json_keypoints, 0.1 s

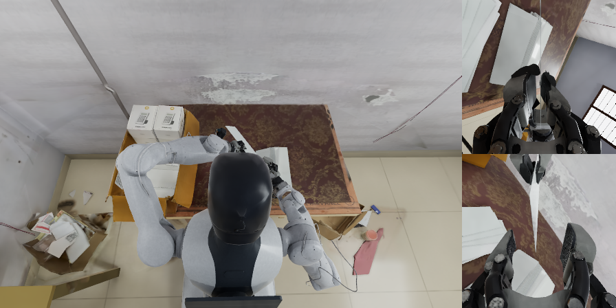R 403 -158 216, 85 53 -1, 37 -58 72, 60. L 473 -74 237, 39 -63 -67, 36 -57 74, 1. Camera -110 22 1267, 47 -3 -88, -2 -100 2
{"right": {"points": [301.2, -221.4, 217.4, 388.1, -134.4, 187.4, 417.9, -181.3, 245.4]}, "left": {"points": [425.4, 1.0, 317.8, 476.5, -80.3, 244.9, 468.8, -68.1, 229.1]}}

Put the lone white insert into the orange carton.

{"right": {"points": [292.4, -241.2, 230.9, 379.2, -154.6, 199.5, 410.6, -203.0, 255.3]}, "left": {"points": [415.8, 19.0, 337.9, 467.0, -61.9, 264.9, 459.9, -50.5, 250.1]}}
